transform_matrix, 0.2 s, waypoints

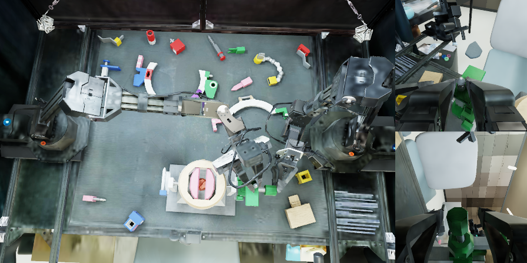R -168 -233 124, -96 26 -3, -2 3 100, 45. L -172 -153 214, -78 -44 -45, -49 87 0, 12. Camera -254 -10 1008, 27 1 -96, 4 -100 0
right matrix: -0.263 -0.024 -0.964 -0.168 -0.965 0.027 0.262 -0.233 0.020 0.999 -0.030 0.124; gripper: 0.045
left matrix: -0.391 -0.489 -0.780 -0.172 -0.216 0.873 -0.438 -0.153 0.894 -0.003 -0.447 0.214; gripper: 0.012

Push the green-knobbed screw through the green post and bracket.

right matrix: -0.190 -0.178 -0.966 -0.130 -0.942 -0.243 0.230 -0.240 -0.275 0.954 -0.121 0.124
left gripper: 0.000
